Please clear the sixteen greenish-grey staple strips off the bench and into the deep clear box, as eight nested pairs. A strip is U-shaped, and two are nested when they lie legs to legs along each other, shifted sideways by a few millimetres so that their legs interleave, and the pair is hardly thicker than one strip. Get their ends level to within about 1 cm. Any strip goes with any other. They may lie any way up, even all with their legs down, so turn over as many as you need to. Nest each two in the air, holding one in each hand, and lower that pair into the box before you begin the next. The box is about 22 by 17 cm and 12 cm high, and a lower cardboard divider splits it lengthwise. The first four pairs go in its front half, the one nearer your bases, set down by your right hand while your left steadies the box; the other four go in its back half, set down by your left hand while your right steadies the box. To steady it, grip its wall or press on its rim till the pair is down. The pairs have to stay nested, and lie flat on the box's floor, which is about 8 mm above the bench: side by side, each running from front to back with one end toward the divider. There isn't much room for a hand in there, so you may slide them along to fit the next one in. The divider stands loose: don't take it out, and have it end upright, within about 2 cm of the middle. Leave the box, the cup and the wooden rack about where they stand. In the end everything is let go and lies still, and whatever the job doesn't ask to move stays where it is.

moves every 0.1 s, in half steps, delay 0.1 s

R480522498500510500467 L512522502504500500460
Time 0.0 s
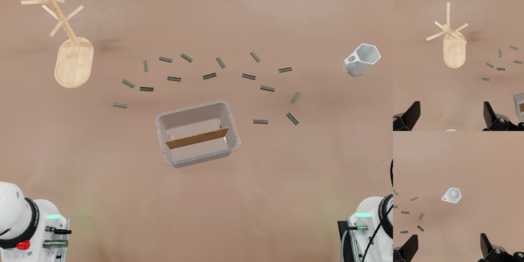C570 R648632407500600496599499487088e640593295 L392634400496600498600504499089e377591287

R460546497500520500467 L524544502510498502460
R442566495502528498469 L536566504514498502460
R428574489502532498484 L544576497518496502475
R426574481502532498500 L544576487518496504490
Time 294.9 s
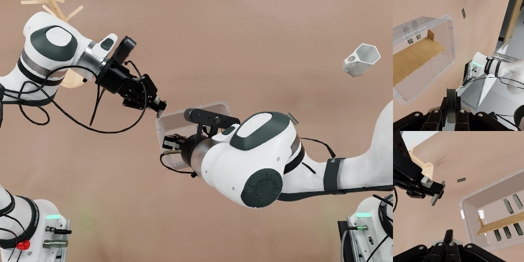C570 R486693315457575550587549502000e618592277 L477696337578551464558419510016e369591283

R560538495520488476500 L542528529509484552490
R558538495518488476500 L542532531511482552490
R558538495518488476500 L544540535511480552490
R556538495518488476500 L545544539513480552490
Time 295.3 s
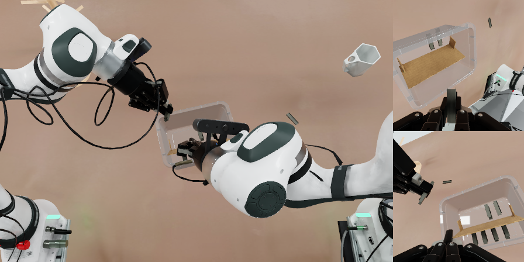C570 R496702315465576554593537508000e619592275 L480702337563571470576436509016e373590281

R556538493518486476500 L547548541515478552490
R554538493516486476500 L547548541517478552490
R554538495516486476500 L549548541517476552490
R552540497514486476500 L549546541519476550490
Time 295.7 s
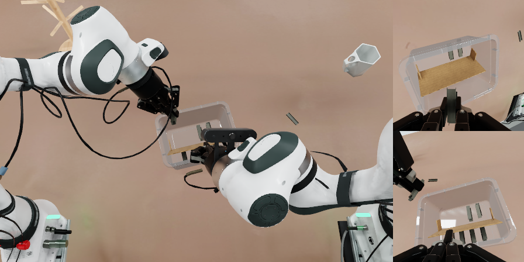C570 R505710315474577558596524512000e619592275 L483710338542588478591459509016e382591281

R550542499514486476500 L549546541521476548490
R542544501512486476500 L547544541521476544490
R532542502512486478500 L545540537519478538490
R518538502508486482500 L540530531516480532490e594528487
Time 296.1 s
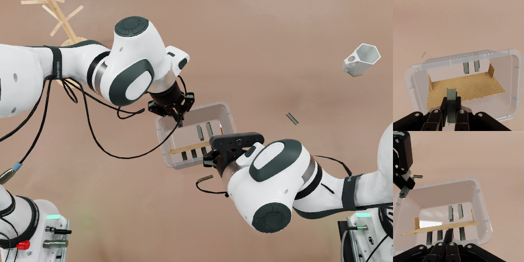C570 R515716316482576562598511516000e619592275 L486719340519598489598482513016e395593282

R502538502506488486500 L534524528514482524490e582526485
R490536502502488490500 L530518528512484518490
R482536502502490492500 L526512526512486512490
R478534502500492494500 L522508524508486510490
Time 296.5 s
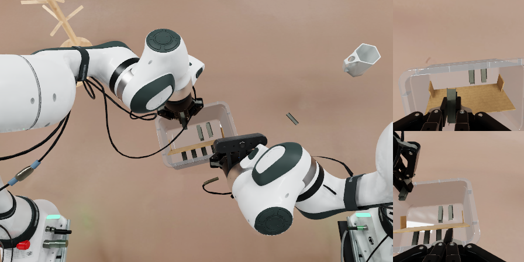C570 R520720318485575565598504518000e618592275 L488725341506600495599494516016e405596280

R476532504500492494500 L518506524508486508490
R474530506498492496500 L518504524508486508490
R472528508498494498500 L520504522508486506490
R472526508498494498500 L522502518508488506490
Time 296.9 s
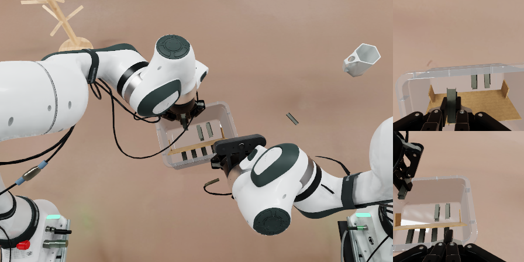C570 R521723318486575565598501520000e616592277 L488728342502600497599499517016e409598280

R470522506 L522498518506488504490
R470520504 L522492518506490502490
R468516502 L520488518504490500490
R470514502 L520484518504490500490
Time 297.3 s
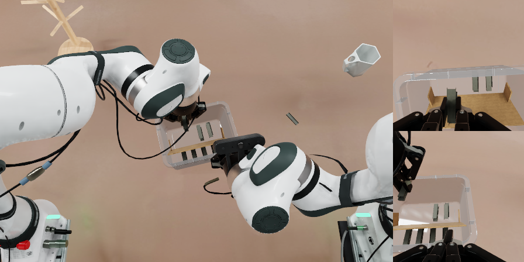C570 R521724319487575565598500520000e615593278 L489730342500600498598501517016e412599279

R470514502 L520484516504488500490
R470514502 L520484516504488500490
R474516500 L518486514504490500490
R480514498 L512492510502494500490
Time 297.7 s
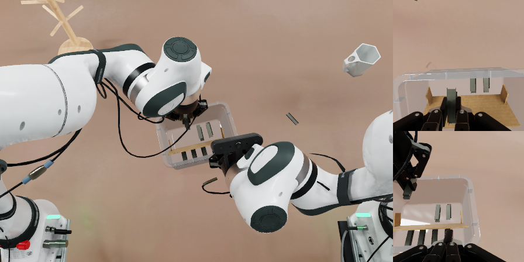C570 R519724320486575565598500521000e614593279 L490729343500600499598500520016e412599279

R488510496 L506498506
R496502496
R500496496
R502492496
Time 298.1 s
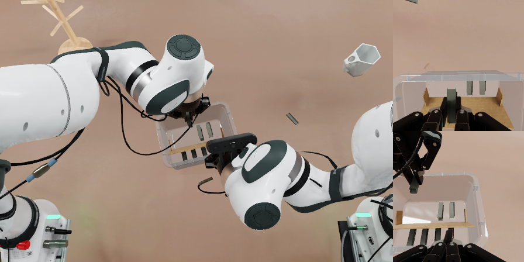C570 R517727320486576564598500522000e611594282 L491728344500600500597500522016e413600279

R504492498
R504492498
R504492500
R506492500
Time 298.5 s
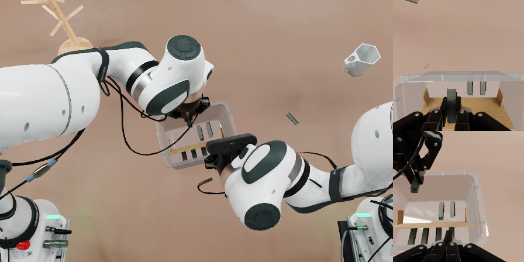C570 R516727319485576564598500522000e611594282 L491729344499600500597501522016e413600279

R506492502
R506492502
R506492502
R506492500
R506494500
R506498498
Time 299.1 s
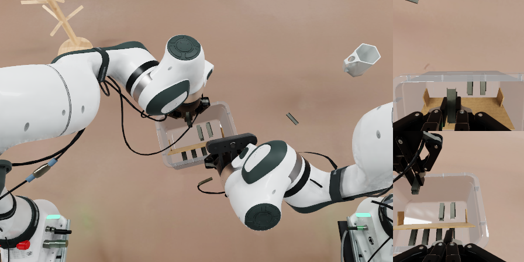C570 R516726320485575564598501522000e611594281 L491729344499600500597501522016e413600279

R506500498
hold
hold
hold
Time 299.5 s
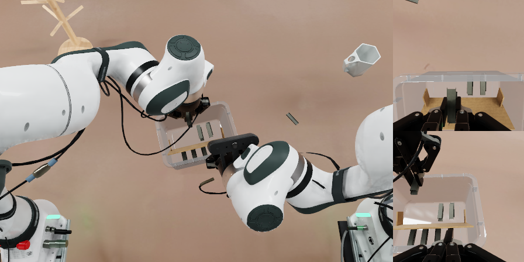C570 R517726319485575564598500522000e612594280 L491729344499600500597501522016e413600279

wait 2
R500510498500498500500 L500516494
R500518496 L502532492500496498490
R500522498 L502562492
R500526498 L506590496
R496524498 L508582502
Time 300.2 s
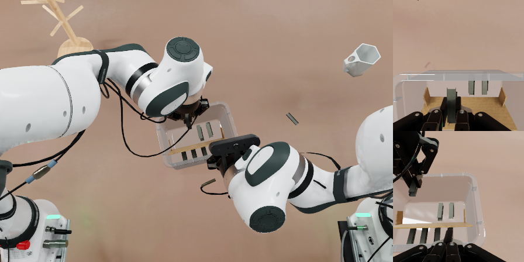C570 R518726319484574565597501523000e612594280 L491731343500600499597501524016e414600279

R494526498 L508594508
R492528498 L508594512e570548495
R492528498 L508578512e560544495
R492532498 L506576514
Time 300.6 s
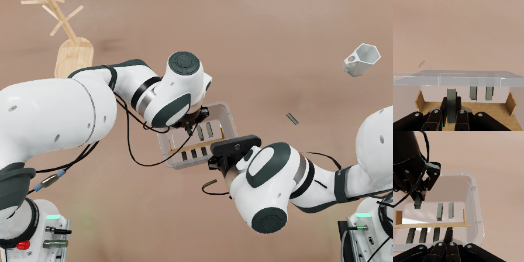C570 R518727319484574565597501523000e612594280 L491742342500600498597501525016e420604278

R492534498 L508568514
R492534496 L512560512
R492532496 L514546512
R490530496 L514542512
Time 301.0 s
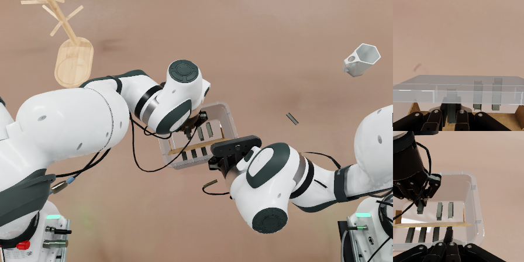C570 R518728319483574565597501523000e612594281 L490750342499600499597501525016e426608278

R490526498 L514540514e536532494
R490524498 L512540514e536532494
R490524498 L510536514
R490524498 L510536516
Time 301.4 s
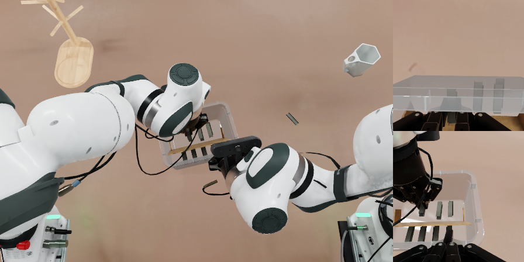C570 R519728319484574565597501523000e611594281 L490753341500600498597501525016e428610278

R490522500 L510534514
R488516502 L510528514
R488508504 L508528512
R494508500 L508526510
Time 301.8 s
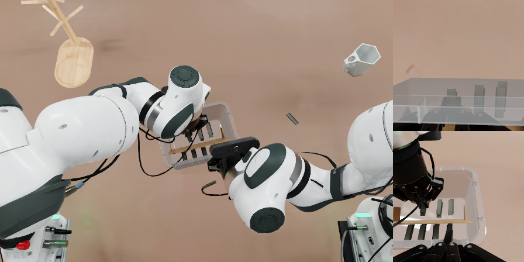C570 R518730319484575564597501523000e610595283 L490755342499600498597501525016e430612277

R500508498 L508526510e526524488
R504508496 L508526508e526524486
R506508496 L506524510
R506508496 L506522512
